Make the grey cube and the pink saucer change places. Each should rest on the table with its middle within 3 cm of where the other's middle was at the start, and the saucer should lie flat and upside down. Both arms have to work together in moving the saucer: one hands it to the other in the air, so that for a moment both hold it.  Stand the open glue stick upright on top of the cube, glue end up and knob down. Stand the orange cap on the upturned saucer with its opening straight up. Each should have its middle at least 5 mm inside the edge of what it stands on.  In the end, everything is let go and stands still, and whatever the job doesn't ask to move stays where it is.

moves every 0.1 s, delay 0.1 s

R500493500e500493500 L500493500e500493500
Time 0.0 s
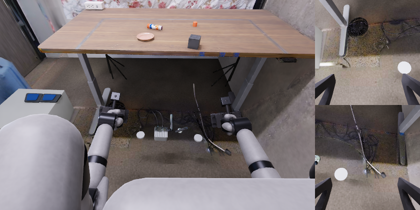C546 R584660383513567573598481501089e572603267 L444655388488566574598520498089e454602270

R501485500e500486500 L499484501e500486501
R501480500e500480500 L499479501e500480501
R500478500e500478500 L499477502e500478501
R500478500e500478500 L499477501e500478501
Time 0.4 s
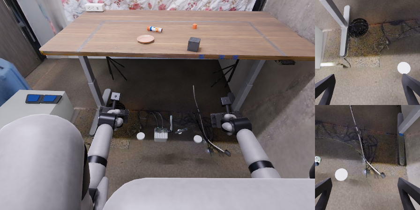C546 R586659380513567573598481501089e574603264 L446655385488567574598520498089e456602267

R500478501e500478500 L499476502e500478501
R501478500e500479500 L499476502e500478501
R501478500e500479500 L499476502e500478501
R500477501e500478500 L499476501e500478501
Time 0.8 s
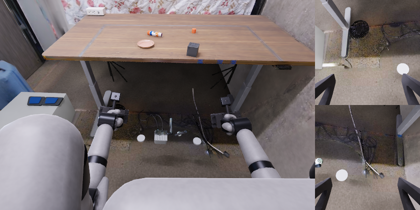C546 R587659382512567573598481501089e576603266 L447655386487567574598520498089e458602269

R500478500e500478500 L499477501e500478501
R500477500e500478500 L499476501e500478501
R500477501e500478500 L499476501e500478501
R500478500e500478500 L500477501e500478501
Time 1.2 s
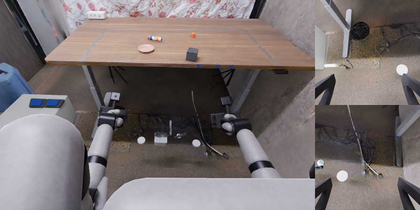C546 R587658381511567573598481502089e577601265 L446653384487567573598520499089e459601267

R501477500e500479500 L500477502e500478501
R501477501e500478500 L499477501e500478501
R500479500e500479500 L499476501e500478501
R500478500e501478500 L499476501e500478501
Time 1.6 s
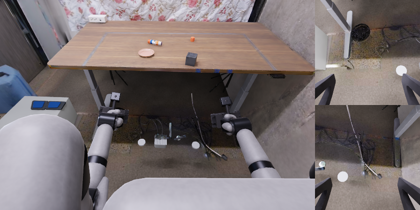C546 R585658382512567573598481502089e574602266 L445654385487567574598520499089e456601268

R501477500e501478500 L499477502e500478501
R501477501e500478500 L500477502e500478501
R500477501e500479500 L500476501e500478501
R500477501e500478500 L499476501e500478501
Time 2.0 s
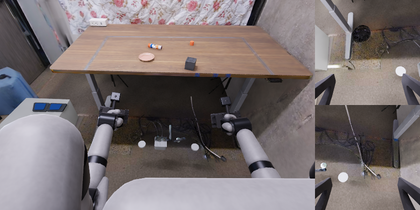C546 R586659383512567573598481501089e575603267 L446655387488567574598520498089e457602270

R500478500e500478500 L499476502e500478501
R500478500e500478500 L499477502e500478501
R501477501e500478500 L499477501e500478501
R500477501e500478500 L499476501e500478500
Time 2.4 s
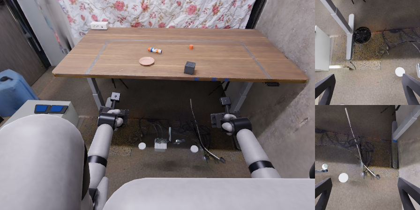C546 R585657381512567573598481501089e574601265 L444653385487567574598520499089e456600268

R500478500e500478500 L499476502e500478501
R501479500e500479500 L500478501e500479501
R501485501e500486500 L500484501e500486501
R500492500e500493500 L499491502e500493501
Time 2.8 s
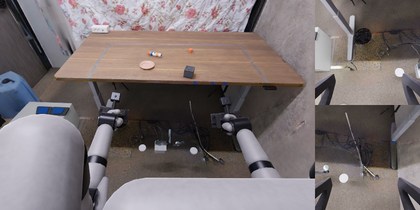C547 R583664378512567573598481501089e572608262 L443659382488567574598520498089e454607265

R500497500e500498500 L499496501e500497501
Re500499500 L500497501e500499501
Re500499500 L499497502e500499501
L499498501
L500498501
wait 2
R499496496500498500500 L503497499498501498500
R498493493500495501500 L505495497496502497500
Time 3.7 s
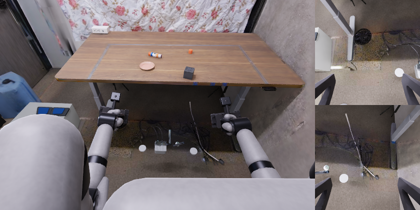C546 R590657383512567573598481501089e580601266 L450654387488567573598520498089e461600270

R497487484499489502500 L510489494492505494500
R495483476498485503500 L515484492489507491500
R495477468499480503500 L519477490486510489493
R494474463498477503500 L523475488484511488493
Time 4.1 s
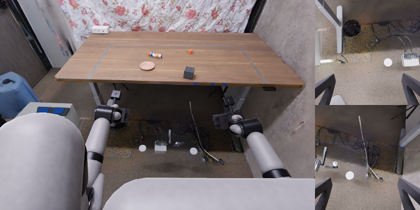C546 R587650377496567574597485519089e588601258 L455650383501577563599508489088e458599271

R496473460498476502500 L522473488484511488493
R493473461498476503500 L523473488484511487500
R491474460498476503500 L523474487483511487494
R490474460498475503500 L521474488483511487495
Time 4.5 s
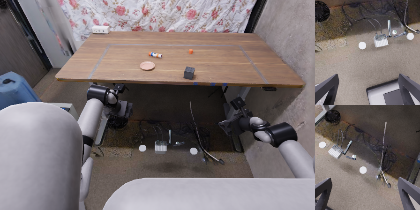C546 R585638362469567567586491550089e603594244 L466641377526588541595484474079e450591278

R489473460498475504500 L520475487482511487494
R489474460498475504500 L519474486482511488500
R488474460498475504500 L519472487483510488494
R488474460498476504500 L519472488483510487500
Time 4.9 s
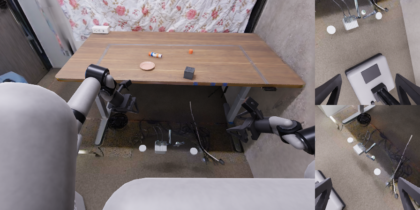C546 R581625347444565551564496577089e612585234 L477633370548587511584458466071e445576289

R489477465498479504500 L518472488483510487494
R490480470498482504500 L518470490484510488500
R493486479499487503500 L517471494487508489495e518444527
R495490487500492501500 L516473497490507490500e525454523
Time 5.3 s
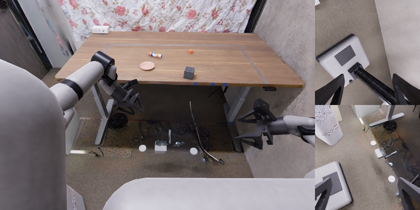C546 R578616334429562532541500591089e613582228 L485625362563575480569434470063e445556300

R497495494500496501500 L514478500493505492500
R498497498 L509485501496504496500
R498498499 L504494500499503499500
R499498499
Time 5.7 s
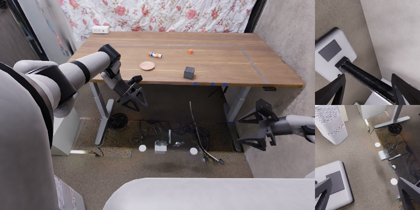C546 R577615332427562528536500593089e613581227 L490618361568566469560425472061e453545306

hold
hold
hold
B505501500
B510502500
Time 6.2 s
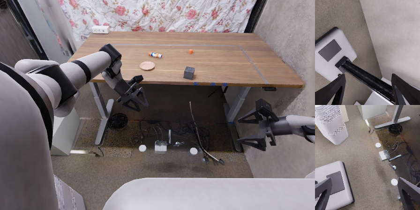C546 R577614332426561528536500593089e613581227 L490618361568566468560425472061e453545307

B514502500
B517503500
B518504500
B519504500
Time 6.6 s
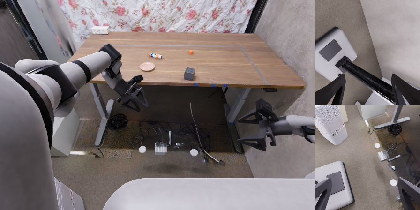C547 R574616326426561528536501593089e609583221 L487620356567566468560425471061e450547301

B519504500
B519504500
B519504500
B518504500
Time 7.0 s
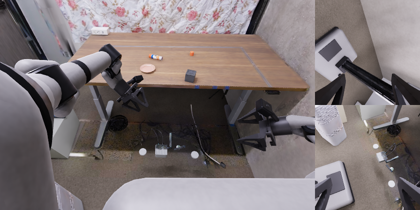C546 R573616332426561527535501594089e611583228 L486619361568567469560425472061e450546305

B518504500
B518504500
B518504500
B519504500
